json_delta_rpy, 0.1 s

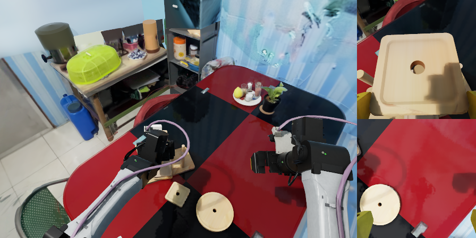R 273 -275 299, 46 2 -89, -1 -100 -2, 94. L 396 121 232, 80 6 -59, 8 -100 0, 85. Camera -49 4 852, 69 4 -72, 2 -100 -3

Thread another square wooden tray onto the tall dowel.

{"left": {"position": {"x": 0.1, "y": 0.0, "z": -1.5}, "rotation": {"roll": 0.2, "pitch": 0.5, "yaw": 0.1}, "grip": 0.46}}
